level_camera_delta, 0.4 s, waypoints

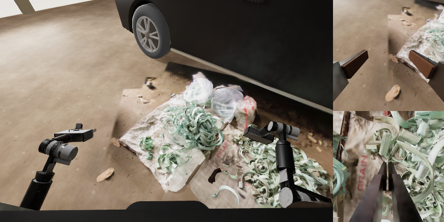R 575 886 517, 12 95 28, 88 2 -47, 2. L -469 704 482, -1 69 72, 100 0 2, 74. Base. Camera 1038, -1 74 67, 100 1 0

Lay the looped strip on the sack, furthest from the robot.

R369575497494458499498 L500500500500500500500 B500500500
